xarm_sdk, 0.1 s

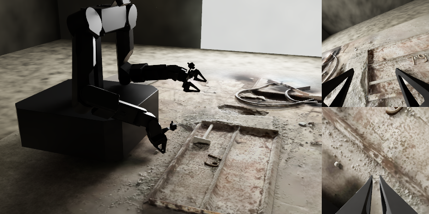R 371 -186 87, 27 22 -94, 66 -75 1, 15. L 442 233 296, 93 2 -37, -10 -95 -30, 99. Camera 911 -1661 879, -33 88 -34, 94 35 0
right.set_servo_cartesian([371.4, -185.6, 86.8, 179.2, -20.4, 41.6])
right.set_gripper_position(129)
left.set_servo_cartesian([442.5, 232.9, 296.3, -141.1, -61.8, -41.6])
left.set_gripper_position(840)

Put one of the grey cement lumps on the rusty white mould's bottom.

right.set_servo_cartesian([413.4, -209.1, 95.2, 178.4, -22.9, 35.9])
right.set_gripper_position(0)
left.set_servo_cartesian([443.6, 231.2, 297.6, -141.1, -61.8, -41.6])
